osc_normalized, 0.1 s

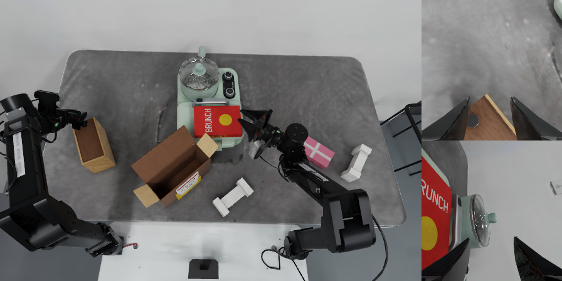R 399 -115 217, 61 78 -10, 24 -7 97, 40. L 396 423 203, 66 -22 -72, -24 -97 8, 36. Camera 4 11 941, 39 -3 -92, 2 -100 4

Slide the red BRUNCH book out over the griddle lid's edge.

[0.042, -0.101, -0.145, -0.010, -0.065, 0.047, 0.07, 0.077, -0.167, -0.010, -0.131, 0.104, 0.030, 0.17]
